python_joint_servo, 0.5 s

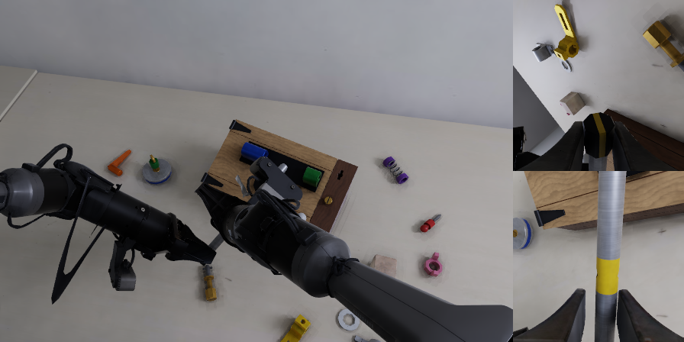R joints 52 106 -70 -17 28 92, 311 37 134, 45 33 -83, -33 -80 -50, 22. L joints -12 100 -44 -72 54 -108, 258 74 115, 2 -79 -61, 51 53 -68, 20. Camera 9 -63 697, 59 12 -80, 20 -98 0
right.servo_j([0.900, 1.845, -1.227, -0.304, 0.495, 1.607])
right.gripper.move(0.022)
left.servo_j([-0.202, 1.754, -0.766, -1.260, 0.947, -1.887])
left.gripper.move(0.020)

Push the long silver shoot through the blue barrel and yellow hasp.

right.servo_j([0.915, 1.755, -1.212, -0.281, 0.574, 1.589])
right.gripper.move(0.020)
left.servo_j([-0.202, 1.754, -0.766, -1.261, 0.947, -1.886])
left.gripper.move(0.000)
